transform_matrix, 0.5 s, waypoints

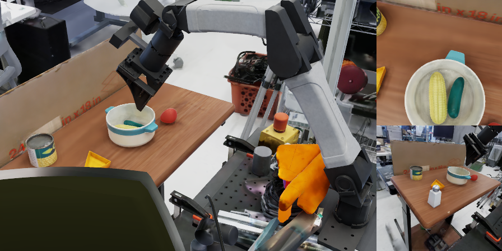R 517 16 125, 53 16 -83, 27 -96 -1, 72. Camera -110 744 687, 47 -68 -56, -82 -57 0
matrix: 0.804 0.271 0.529 0.517 0.222 -0.962 0.155 0.016 0.551 -0.007 -0.835 0.125; gripper: 0.072

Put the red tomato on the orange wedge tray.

matrix: 0.786 0.412 0.461 0.500 0.350 -0.911 0.217 -0.054 0.509 -0.009 -0.861 0.128
